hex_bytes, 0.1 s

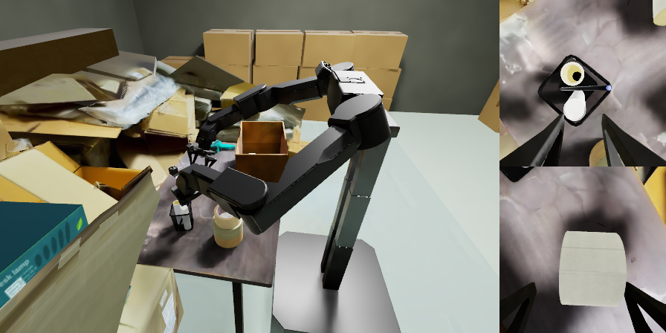R -243 684 998, -27 88 -39, -80 1 59, 94. L -241 647 715, -28 92 26, 67 0 74, 39. Camera 793, 0 56 83, 100 0 0

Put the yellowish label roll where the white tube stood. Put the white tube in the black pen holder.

84E82A6F27ED81880B0DA7E97F16D68017ED7FC990
